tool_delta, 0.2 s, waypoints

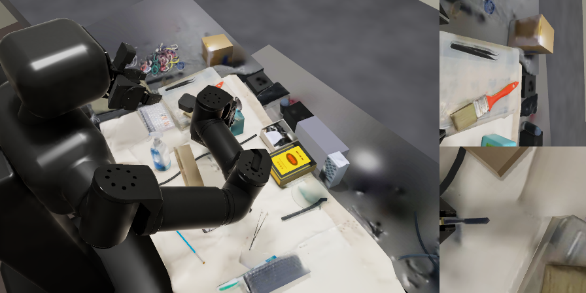R -23 1020 734, -9 99 5, 49 0 87, 7. L -209 892 869, 71 55 43, 52 0 -85, 105. Camera 1028, 0 82 58, 100 0 0

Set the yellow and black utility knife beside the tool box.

R500499485500500500493
